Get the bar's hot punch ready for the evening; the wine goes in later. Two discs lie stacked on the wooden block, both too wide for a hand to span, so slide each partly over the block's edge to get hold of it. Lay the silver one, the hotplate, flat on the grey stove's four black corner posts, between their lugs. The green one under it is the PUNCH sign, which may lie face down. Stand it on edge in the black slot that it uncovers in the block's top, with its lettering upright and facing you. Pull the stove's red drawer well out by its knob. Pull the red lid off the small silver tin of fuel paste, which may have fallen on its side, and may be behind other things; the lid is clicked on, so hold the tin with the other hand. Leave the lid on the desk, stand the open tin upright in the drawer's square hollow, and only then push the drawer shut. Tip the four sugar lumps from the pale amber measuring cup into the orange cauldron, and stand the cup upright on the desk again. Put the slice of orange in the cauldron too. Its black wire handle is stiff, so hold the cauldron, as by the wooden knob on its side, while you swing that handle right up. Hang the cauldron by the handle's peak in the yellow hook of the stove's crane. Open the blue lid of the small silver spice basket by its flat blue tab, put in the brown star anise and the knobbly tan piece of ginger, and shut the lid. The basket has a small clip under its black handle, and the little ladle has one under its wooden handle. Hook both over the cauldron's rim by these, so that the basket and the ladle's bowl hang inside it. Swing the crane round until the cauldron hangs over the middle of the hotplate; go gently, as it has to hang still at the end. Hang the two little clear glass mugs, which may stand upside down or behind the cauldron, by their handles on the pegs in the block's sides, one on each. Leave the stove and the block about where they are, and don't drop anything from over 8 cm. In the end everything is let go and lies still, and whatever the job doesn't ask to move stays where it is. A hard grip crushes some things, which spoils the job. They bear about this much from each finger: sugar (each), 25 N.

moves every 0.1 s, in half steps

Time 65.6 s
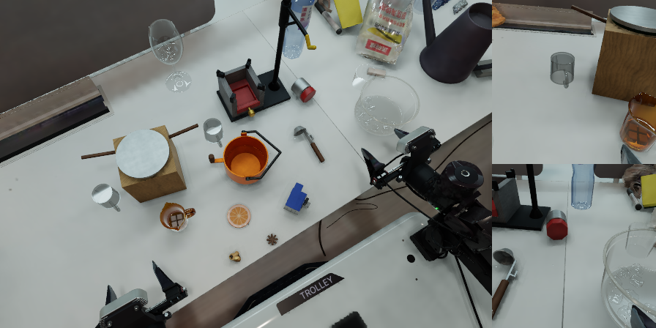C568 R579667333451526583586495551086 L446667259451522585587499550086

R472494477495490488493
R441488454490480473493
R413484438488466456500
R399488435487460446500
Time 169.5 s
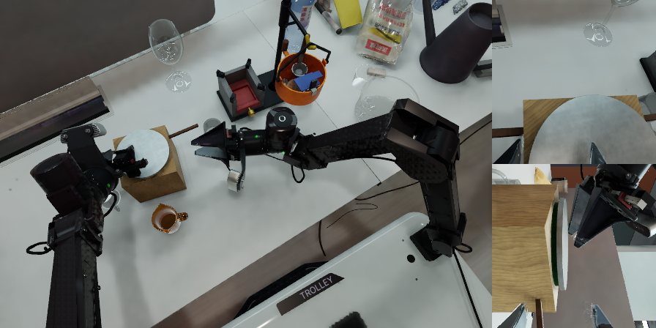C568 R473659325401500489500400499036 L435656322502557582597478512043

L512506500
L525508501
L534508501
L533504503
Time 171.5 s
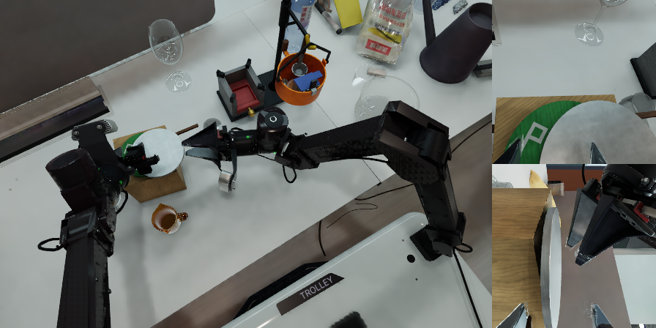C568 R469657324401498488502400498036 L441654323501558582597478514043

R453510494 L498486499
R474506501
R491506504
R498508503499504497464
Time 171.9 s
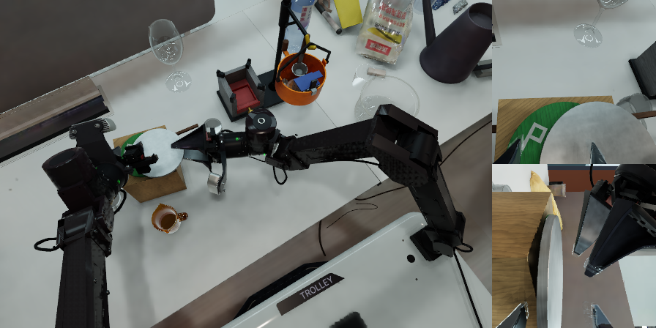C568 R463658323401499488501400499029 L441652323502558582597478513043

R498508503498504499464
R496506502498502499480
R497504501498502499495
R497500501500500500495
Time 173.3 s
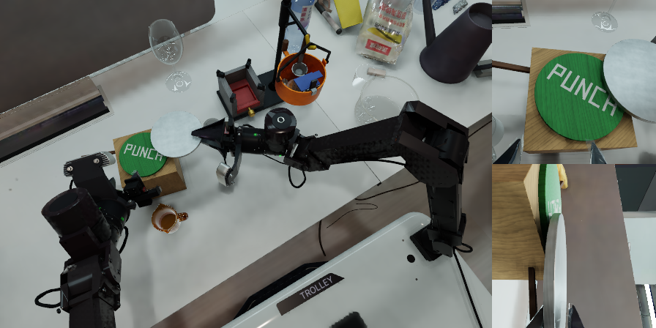C568 R475657336402504517496400501006 L443649301488559579596486525043

R584482631508580507495 L500492357490472510500
R579488610507578508495 L500494357488472509500
R577492602507576508495 L501496355487472511500
R576494597506578510495 L504498366486474508500
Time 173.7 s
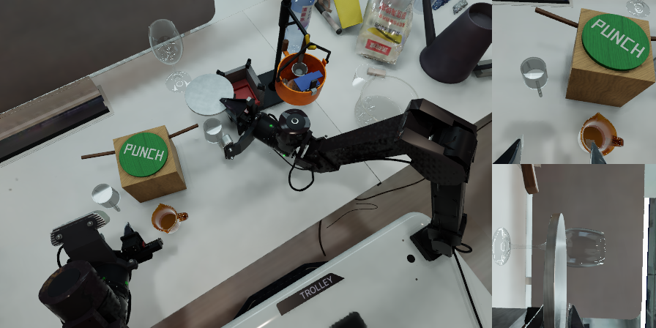C568 R490659357422503563497400500006 L444644274471561574591494541043

R575504590505578507495 L502502376487476506500
R562508568501572505495 L501506406488480505500
R550500550502564508495 L502508429488486505500
R530502524502544508495 L499510462492492502500
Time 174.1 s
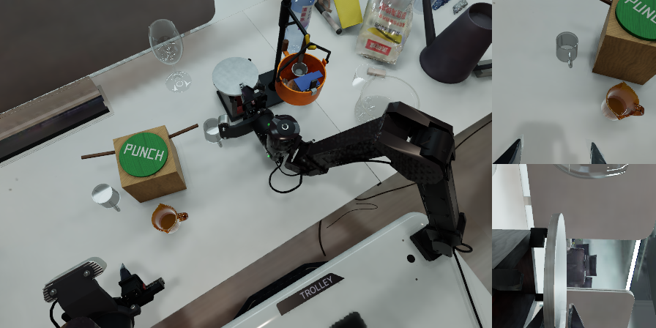C568 R501663369457502590498400501006 L445643258461563567586499551043

R517510510503528506495 L497508485495496501500
R508504502504514505495 L498506496
R503492502504506505495 L497504498
R502482504504502505495 L497504498
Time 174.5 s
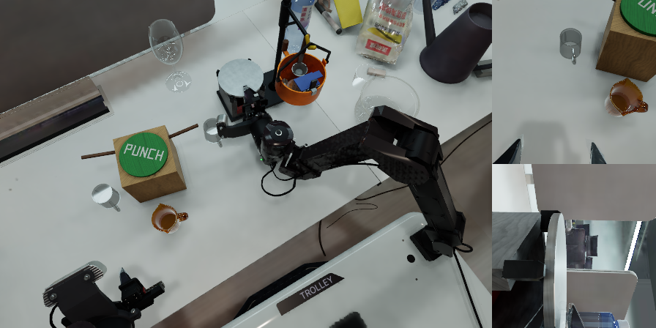C568 R502666369465502594498400501006 L444644257460564566586500551043

R501482503504500505495 L497504498
R502484501
R502484501
R502488501
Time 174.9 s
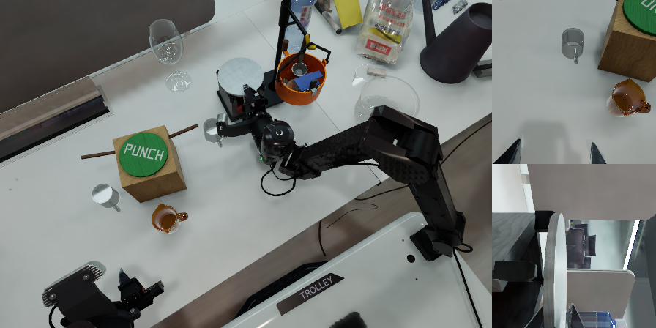C568 R502665369465501594499400500006 L444644256460564566585501552043

R502492501
R500494500
R500496500
hold
hold
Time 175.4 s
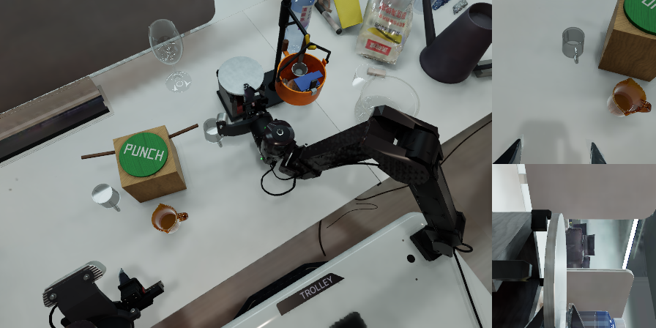C568 R503665369465500594499400500006 L444644256460564565585501552043

hold
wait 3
R500506500
R498512499
R498520499
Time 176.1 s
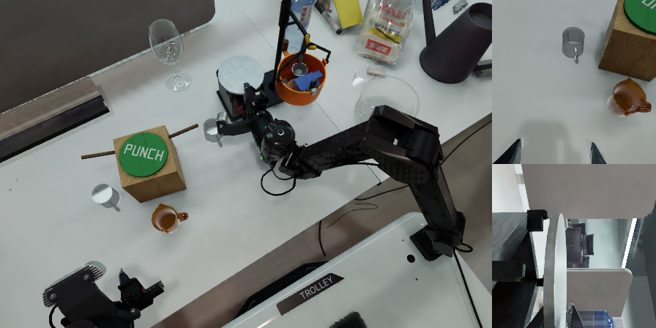C568 R503664369466499594501400499006 L444644256460564565585501552043

R498528499
R498522499
R498512499
R498508499
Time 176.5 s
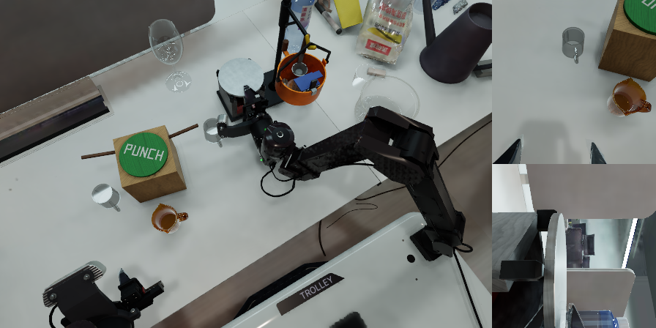C568 R503666369466499594500400499006 L444644256460564565585501552043

R498510499
R498510499
R498510499
R498508499
R498504499
hold
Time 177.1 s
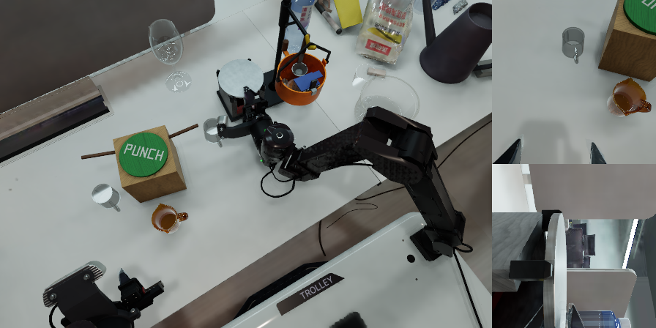C568 R503667369465500594500400500006 L444644256460564565585501552043

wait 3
R500502500498500499514
R500500500498500499509
R500502500498500499505
R501504498
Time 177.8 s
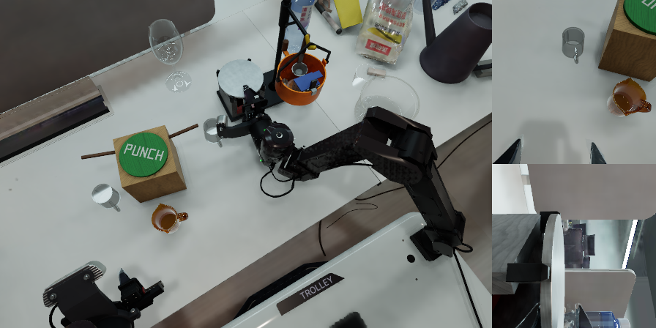C568 R502667369465499594500400499015 L444644256460564565585501552043

R501504498
R501504498
hold
hold
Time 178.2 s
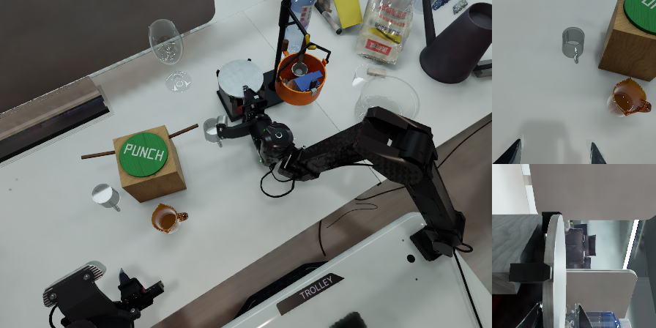C568 R502667369465500594500400500015 L444644256460564565585501552043

R507502483
R514500469
R515496462
R516494465
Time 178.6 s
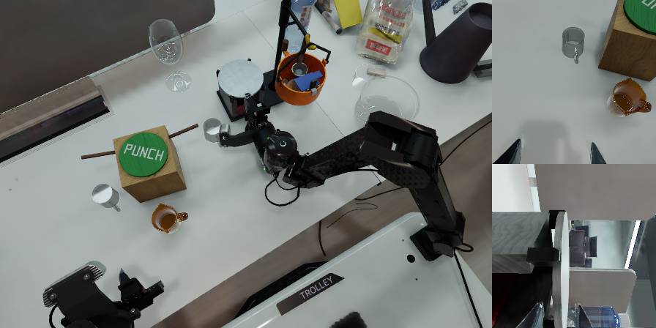C568 R504668363464501593499400501015 L444644256460564565585501552043

R504462472
R492430474
R495392485495494509508
R503378495487488511508
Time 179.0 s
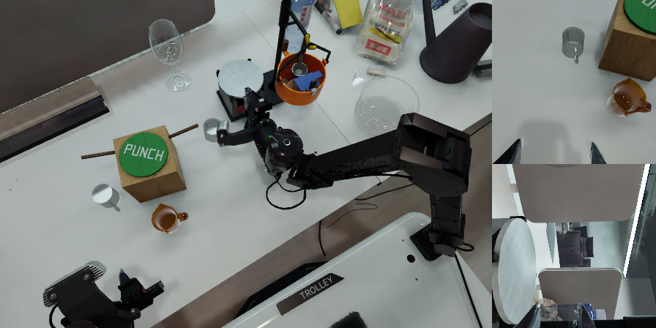C568 R504651359463501593504400502020 L444644256460564565585501552043

R515370506469476521500
R521376512454468527500
R523398513437466533500
R524424511425468533500
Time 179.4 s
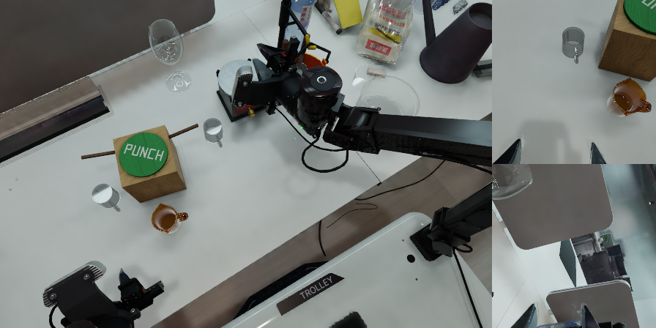C568 R508626362448512585520406526022 L444644256460564565585501552043

R522454506417474533500
R523464504412478532500
R523472504409486530500
R524476502406490531500
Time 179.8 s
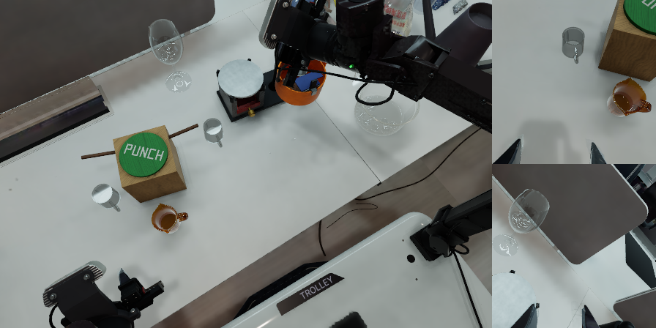C568 R514612365430538561535444575022 L444644256460564565585501552043

R524488502402496529500
R522496501401498528500
R524496502401504528500
R523494500401506528500
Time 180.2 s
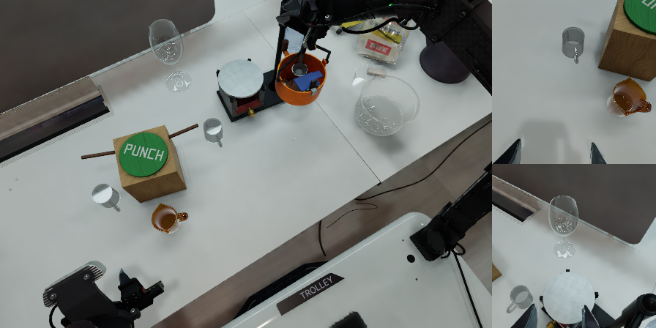C568 R519607367421551535542504591022 L444644256460564565585501552043

R525496501399508527500
R524498502399510527500
R528502504399512527500
R528500504399512527500
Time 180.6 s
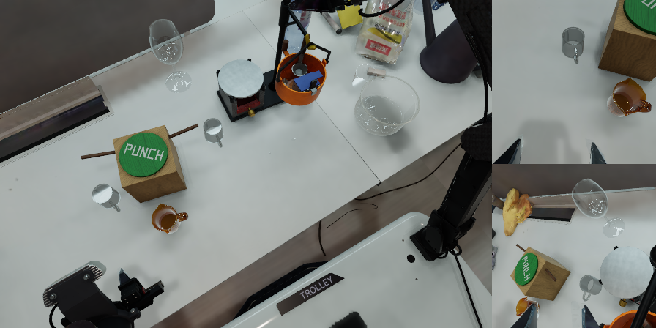C568 R524605369414549510543562565022 L444644256460564565585501552043

R532502509399512527500
R535508511400512530500
R545540522431508520500
R555566529463502511500
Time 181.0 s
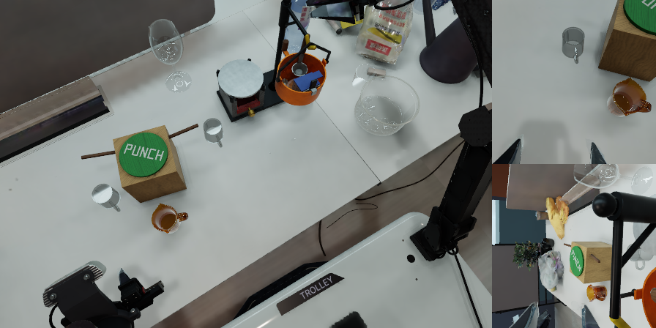C568 R533611373408538495537591518022 L444644256460564565585501552043

R539562520489500507500
R518552508500496507500
R500520500506494506500
R499498497506496506500
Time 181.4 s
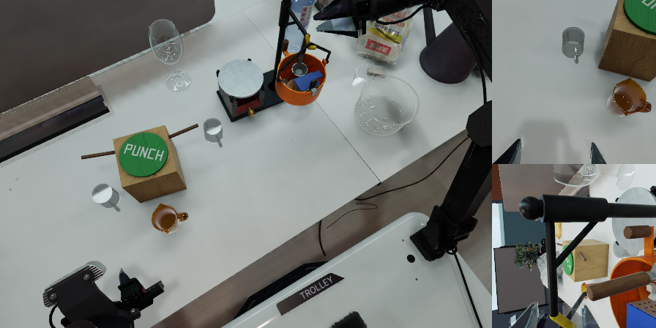C568 R537620375407537494536592515022 L444644256460564565585501552043

R499494497504496505500
R499494497
R499496497
R499496497
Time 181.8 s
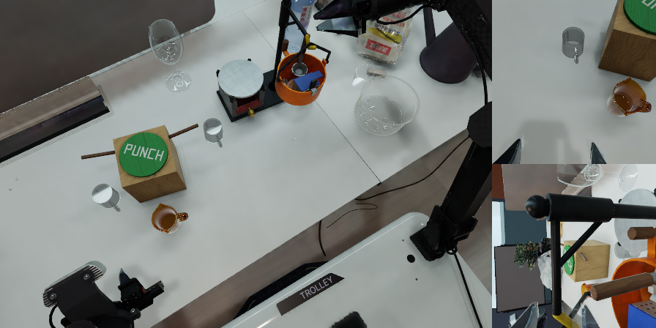C568 R537620374407536494534592517022 L444644256460564565585501552043

hold
hold
hold
hold
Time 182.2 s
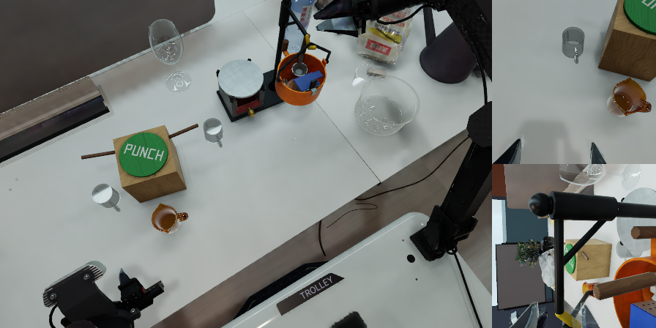C568 R537619374407535493534593517022 L444644256460564565585501552043

hold
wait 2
R478508499
R454516496500504500500
R449518496
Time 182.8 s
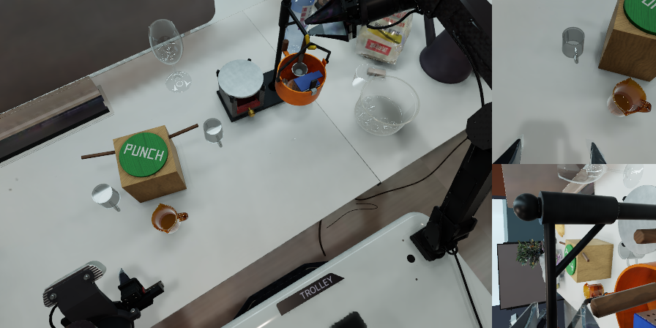C568 R531622373406535492533593516022 L444644256460564565585501552043

R458508501
R481500505
R496500507
R501500505501504498478
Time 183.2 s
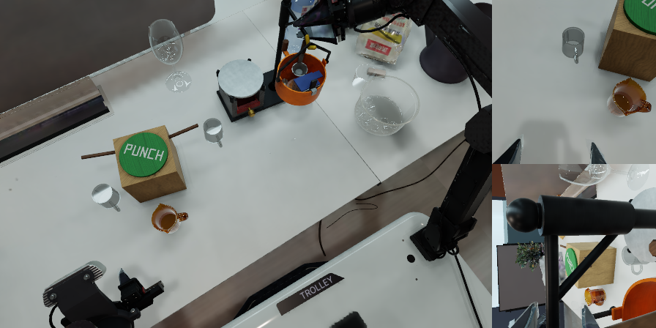C568 R527623373406534493533593516016 L444644256460564565585501552043

R502500504501504498478
R502500504501504498492
R501498503503504499493
R502500504501502498493
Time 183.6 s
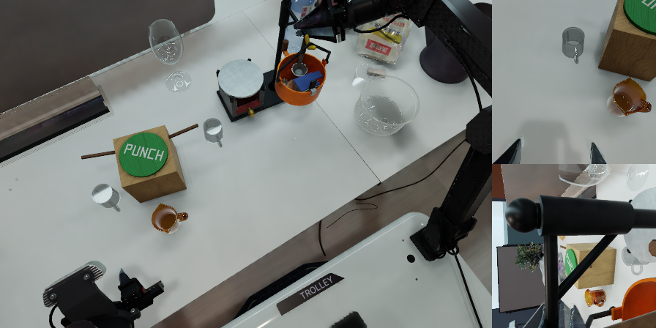C568 R527623373406534494533593516008 L444644256460564565585501552043

R502500504501502498493
hold
hold
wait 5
R501498503
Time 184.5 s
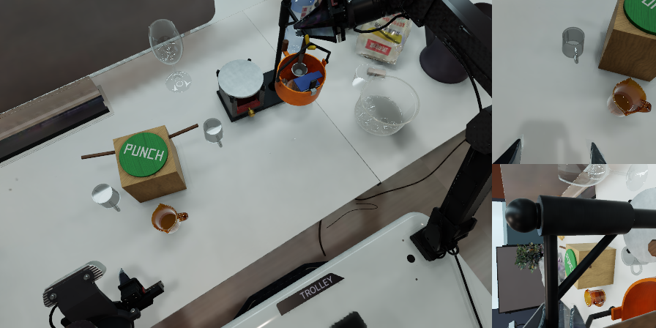C568 R527623373406535494533593516008 L444644256460564565585501552043

R499498502502504501493
R497500501502506501493
R496498500502510501493
R493498500500514500493
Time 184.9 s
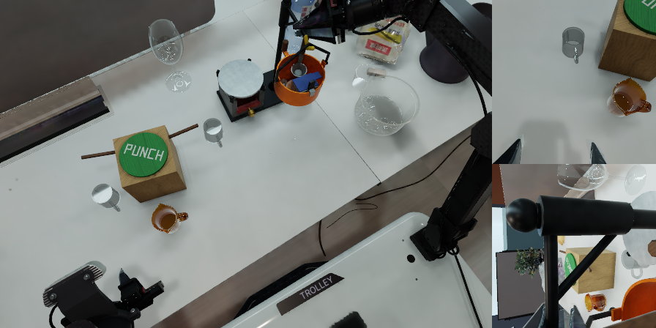C568 R526623373406535498534593515008 L444644256460564565585501552043

R488498500499522502493
R485498498499526502493
R482498499499534502493
R479498500498540503493
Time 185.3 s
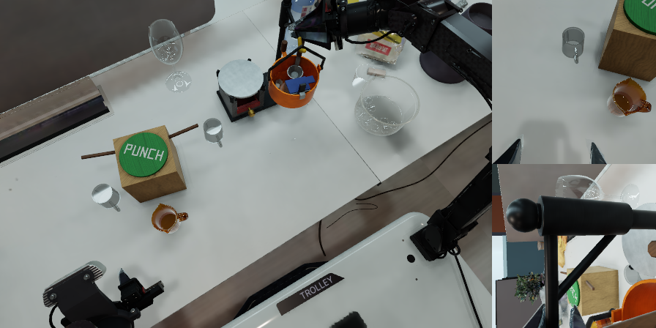C568 R524623372408535516536593509008 L444644256460564565585501552043

R473498503498546503493
R471496506496552502493
R470498508498556503493
R471498511497560505493
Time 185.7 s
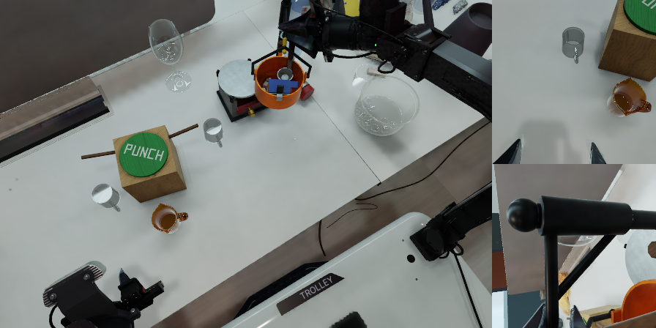C568 R518623373418535545538593496008 L444644256460564565585501552043

R471498514497564505493
R471498518497566505493
R475498523499566506493
R477498524500566504493
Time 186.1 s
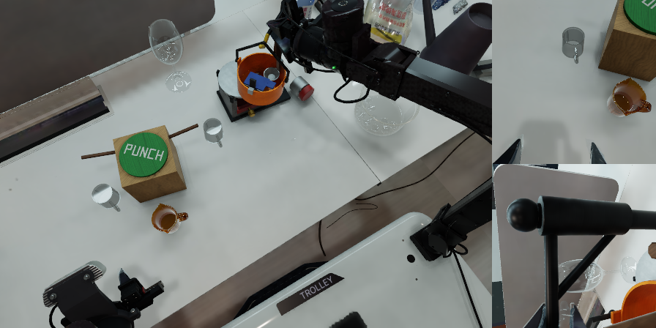C568 R512623377443535574533593481008 L444644256460564565585501552043

R482498524500562504493
R484498523500558504493
R488498521500552504493
R491498520500548504493
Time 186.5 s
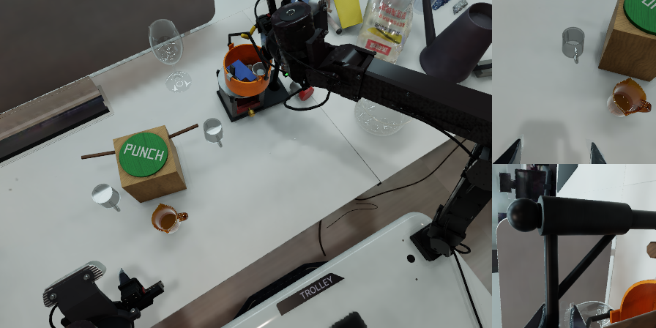C568 R509623381472535589524592471008 L444644256460564565585501552043

R494498518500540504493
R496498514501534505493
R498498511501528505493
R499498509502524504493
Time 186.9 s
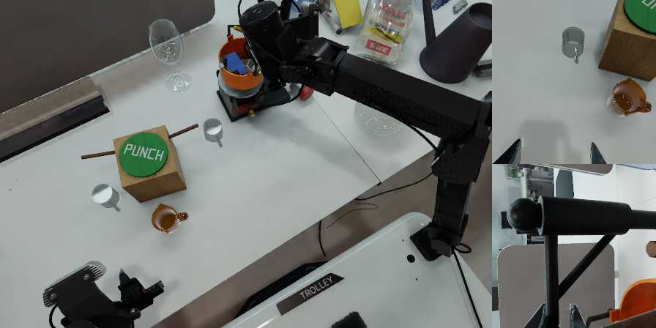C568 R508623384489536593518592467008 L444644256460564565585501552043

R500498507502518504493
R501498503502512504493
R502498501502508504493
R502498501502508504493
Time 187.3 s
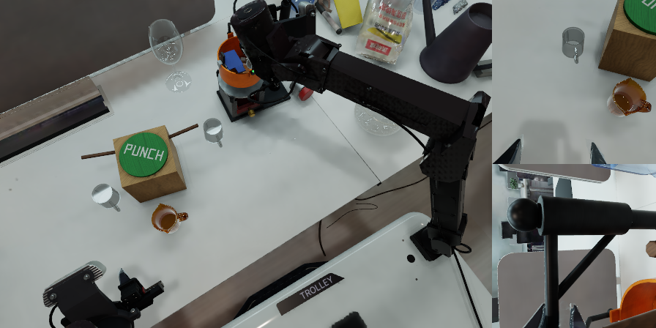C568 R507623384494536593517592466008 L444644256460564565585501552043

R502498501502506504493
R502498501502506504493
R502498501502506504493
R502498501502506504493
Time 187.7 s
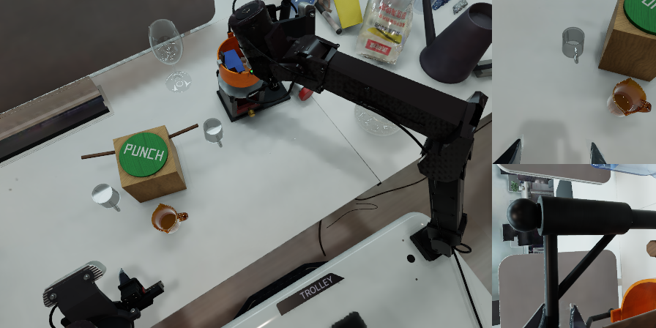C568 R507623385495535594516593466008 L444644256460564565585501552043

hold
hold
hold
hold
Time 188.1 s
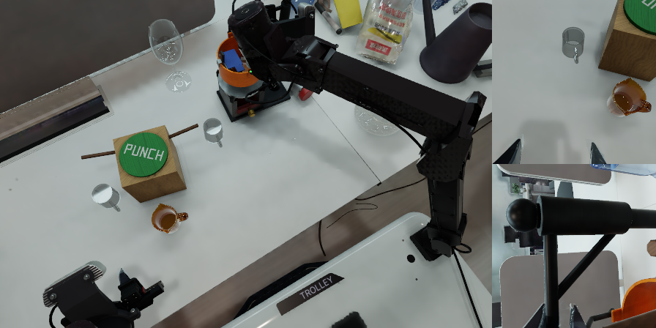C568 R507623385495535594515593466008 L444644256460564565585501552043

R503498499500500500515
R503498499500500500515
R498500499499498497511
R487506495496490495500
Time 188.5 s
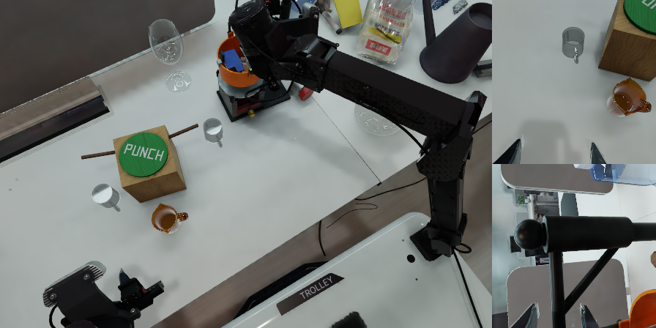C568 R510622386500533595511594468022 L444644256460564565585501552043

R485506494496490495500
R488508493496490495500
R493506496497494498500
R497504498
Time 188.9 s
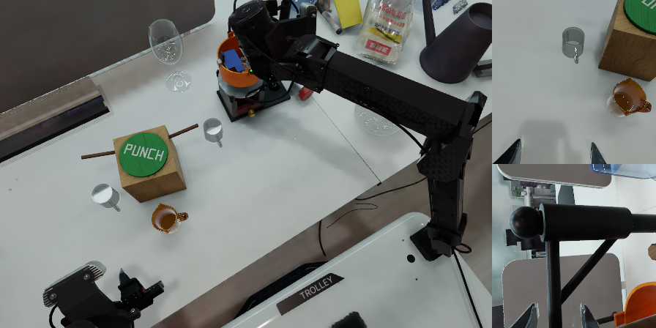C568 R508623385497534594514593466022 L444644256460564565585501552043

hold
R499490474
R502482448
R492486422499488481512
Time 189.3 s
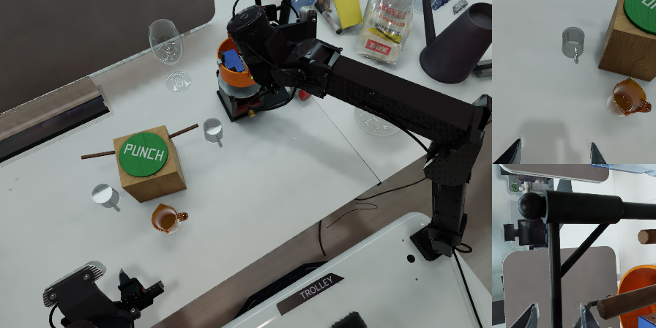C568 R507621378494535593516593466025 L444644256460564565585501552043

R485500415499480462512
R482534423500464436506
R484560431502452420500
R488578445505444415500
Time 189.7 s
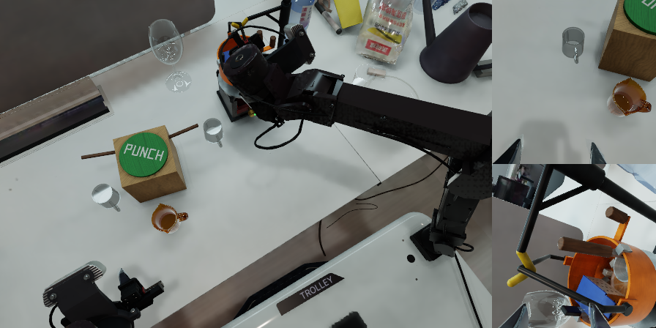C568 R504629363485540590559577475033 L444644256460564565585501552043

R490588450509440417500
R493604459512438419500
R497616466514436423500
R502628480517440431500
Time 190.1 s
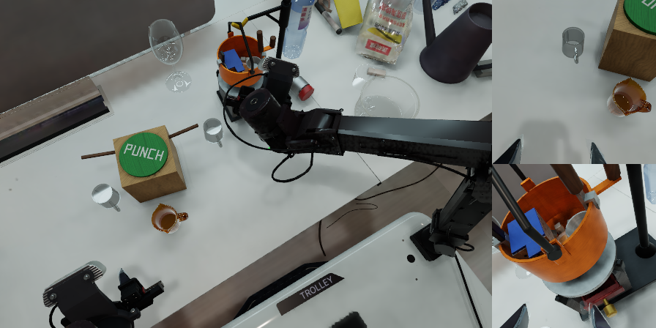C568 R505652354473547584593535510033 L444644256460564565585501552043

R506632494519444439500
R508622507517456454500
R508614514515466467500
R505586515510476478500
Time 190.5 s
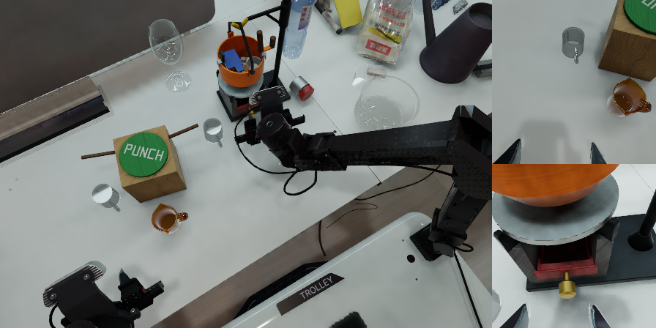C568 R509675355466550579593505537033 L444644256460564565585501552043

R502562513507484488500
R497528510504492498500
R498512503
R499504502
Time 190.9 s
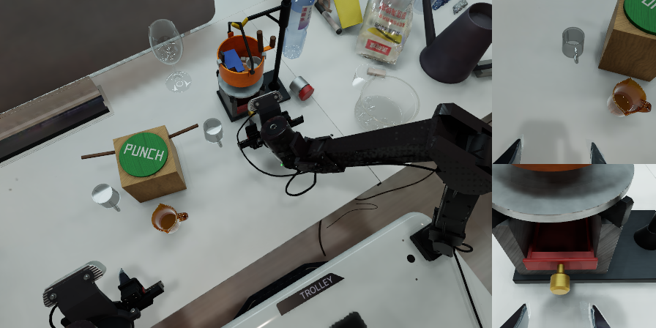C568 R509680356463550579591500542033 L444644256460564565585501552043

R499506502
R499506502
R500506500
R502504501
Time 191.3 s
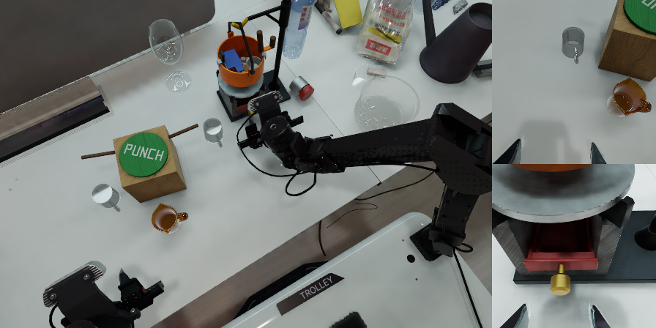C568 R509680356463549579591501542033 L444644256460564565585501552043

R502504501
hold
hold
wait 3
R492512518
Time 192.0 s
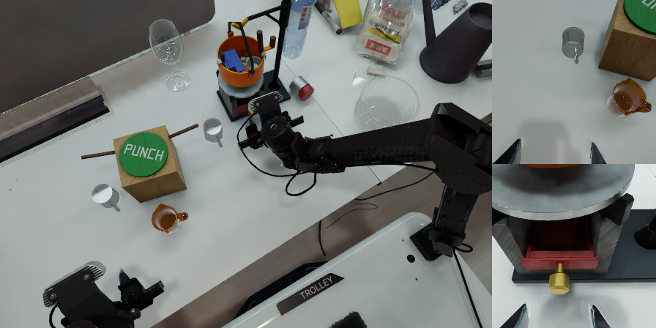C568 R509681356463550579591501542033 L444644256460564565585501552043

R482524538
R479524541
R480514535
R486502517
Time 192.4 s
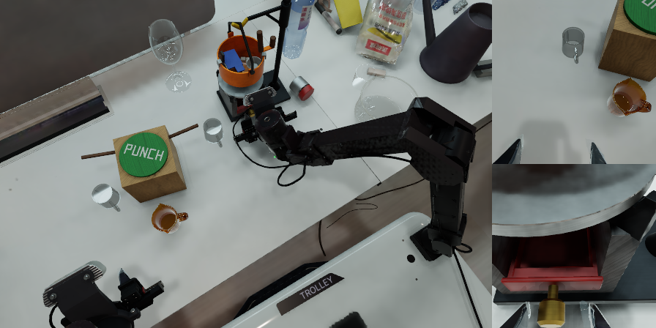C568 R506687363464550578591501542033 L444644256460564565585501552043

R493498508
R496494502502498501474
R496494502502498501474
R496496502502500501487
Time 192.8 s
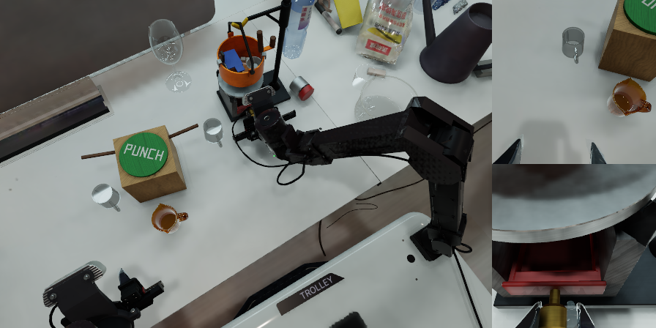C568 R506687363463550578591501542017 L444644256460564565585501552043

R499496502502500501492
R499496502502500501492
R499496502502500501492
R499496502
R499496502
R499496502
R499496502
R499496502
R499496502
R499496502
R499496502
R499496502
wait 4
R507498483
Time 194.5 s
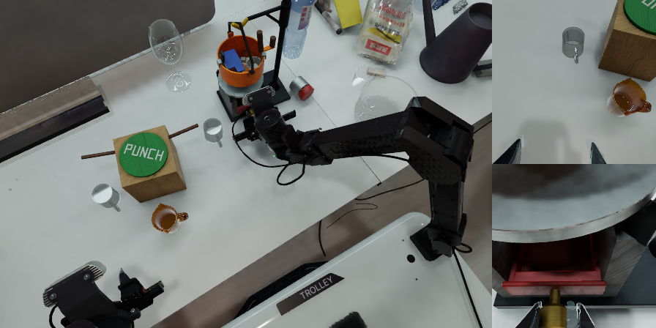C568 R506687363463550578590501543017 L444644256460564565585501552043

R516498465
R523500449
R525500445
R525500445
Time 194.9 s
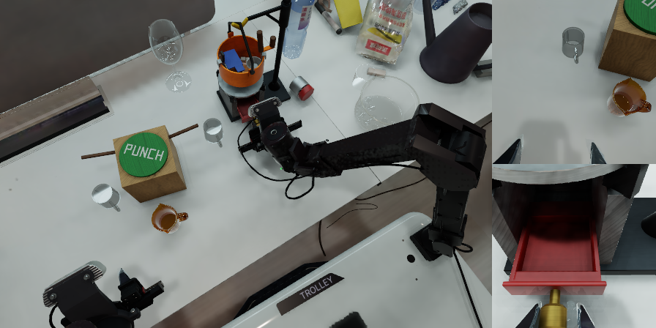C568 R510687355462549579590500543017 L444644256460564565585501552043

R525500445
R525500450
R522500455
R513500473
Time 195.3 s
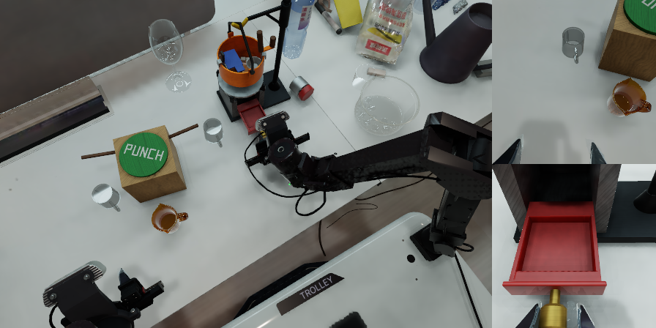C568 R513687347462549579590500543017 L444644256460564565585501552043

R505500487
R504498493
R504500493
R504500493498502499514
